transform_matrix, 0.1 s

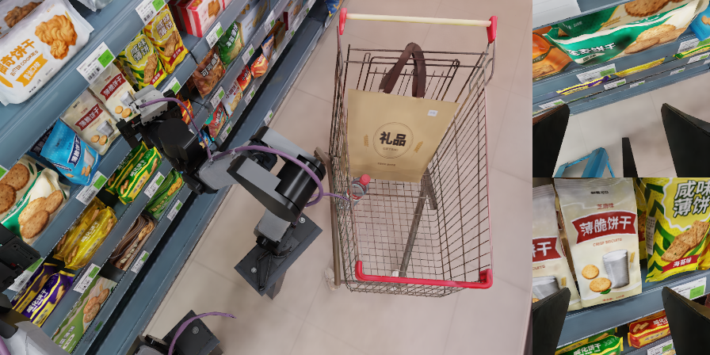R 423 -143 92, 99 -7 10, -7 -100 0, 87. L 271 225 181, 81 -1 -58, -1 -100 1, 87. Camera -125 2 744, 30 -31 -90, -72 -70 1
right matrix: -0.096 -0.069 0.993 0.423 0.009 -0.998 -0.069 -0.143 0.995 0.002 0.096 0.092; gripper: 0.087
left matrix: 0.585 -0.006 0.811 0.271 0.005 -1.000 -0.011 0.225 0.811 0.010 -0.585 0.181; gripper: 0.087

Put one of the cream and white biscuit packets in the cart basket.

right matrix: -0.099 -0.069 0.993 0.425 0.007 -0.998 -0.069 -0.142 0.995 0.001 0.099 0.094
